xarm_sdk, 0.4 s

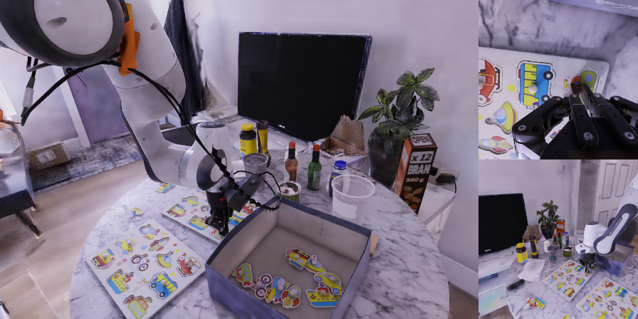R 569 36 20, 0 0 -100, -98 -18 0, 13. Camera 147 -421 599, 66 58 -48, 64 -77 -6
arm.set_servo_cartesian([569.3, 36.1, 20.1, -180.0, 0.0, -79.6])
arm.set_gripper_position(121)

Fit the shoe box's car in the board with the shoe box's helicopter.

arm.set_servo_cartesian([569.6, 35.0, 83.5, -179.8, -0.1, -79.5])
arm.set_gripper_position(266)
